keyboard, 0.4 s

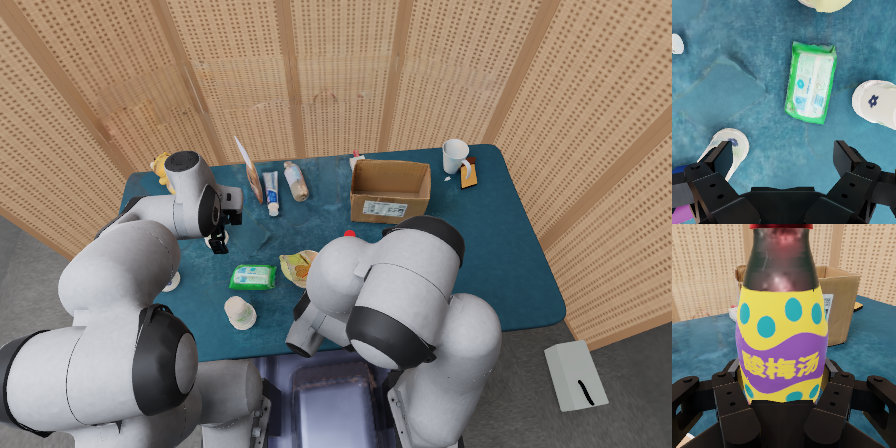R 24 995 476, 39 25 89, 91 0 -40, 58. L -324 915 494, -1 100 0, 10 0 -99, 85. Camera 1120, -1 86 50, 100 2 0

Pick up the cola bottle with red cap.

R> d1 s1 z27 L> x1
